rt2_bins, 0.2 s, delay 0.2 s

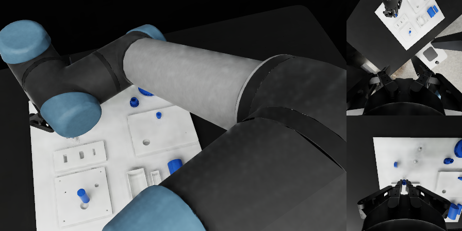R 569 111 63, 0 0 -100, -5 -100 0, 12. L 326 249 324, 1 1 -100, -69 -73 -2, 85. Camera 149 6 757, 48 -16 -86, -30 -95 1

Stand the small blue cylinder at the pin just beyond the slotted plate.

0 128 128 126 128 128 128 255 128 128 128 128 128 128 0
